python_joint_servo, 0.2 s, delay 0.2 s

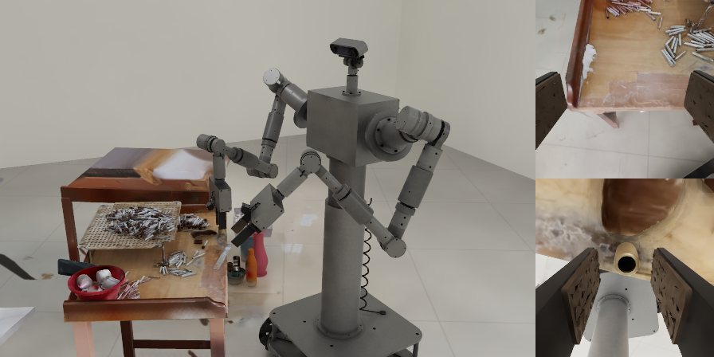R joints 133 -120 -77 -87 -9 120 27, 478 -151 40, 0 0 -100, -19 -98 0, 33. L joints 59 108 -82 -114 -5 90 -8, 607 228 186, 63 -31 -71, -45 -89 -1, 78. Torso joints 167. Base. Camera 1249 1481 872, -48 -81 -34, -86 51 0
right.servo_j([2.317, -2.092, -1.351, -1.526, -0.159, 2.098, 0.475])
right.gripper.move(0.033)
left.servo_j([1.037, 1.893, -1.432, -1.985, -0.094, 1.579, -0.142])
left.gripper.move(0.078)
torso.move(0.167)
base.move(0.000, 0.000, 0.000)

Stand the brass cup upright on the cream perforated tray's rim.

right.servo_j([2.292, -2.075, -1.375, -1.505, -0.131, 2.065, 0.491])
right.gripper.move(0.032)
